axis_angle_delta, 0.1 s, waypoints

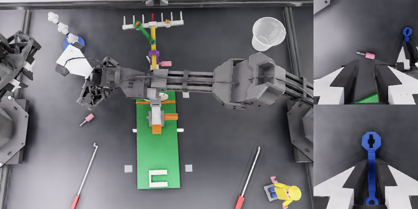R 140 182 18, 25 40 -88, 87 -50 2, 7. L 81 295 205, 0 0 -100, 87 -50 0, 16. Camera -156 -7 800, 29 1 -96, -1 -100 -1

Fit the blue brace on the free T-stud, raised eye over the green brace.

right position: -0.1 0.4 3.8; rotation: 0.99 0.14 0.08 2.2; gripper: 0.0
left position: 0.0 0.0 0.0; rotation: -0.94 0.27 0.23 0.3; gripper: 1.7
